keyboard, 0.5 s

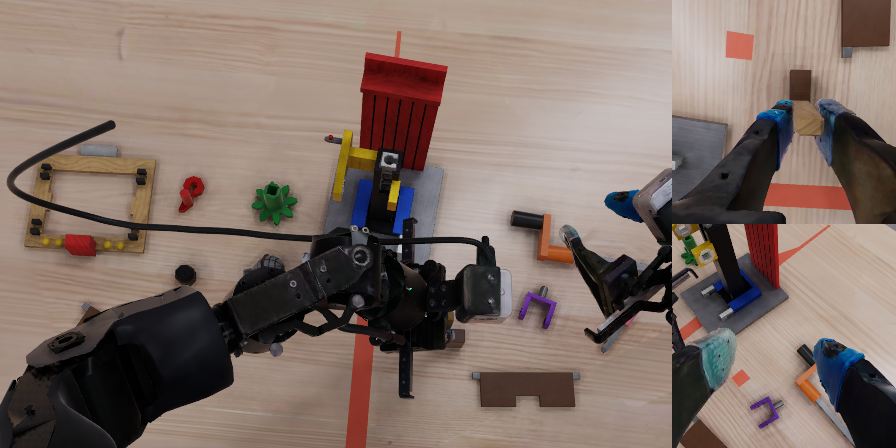R 213 695 248, -53 53 66, 78 0 63, 43. L 105 849 193, 50 87 -3, -4 -1 -100, 11. Camera 909, 0 94 33, 100 0 0

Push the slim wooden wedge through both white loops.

R> a33 f12 s5 k14 e7 j6 L> a7 r37 w6 i1 q2 l8 x11
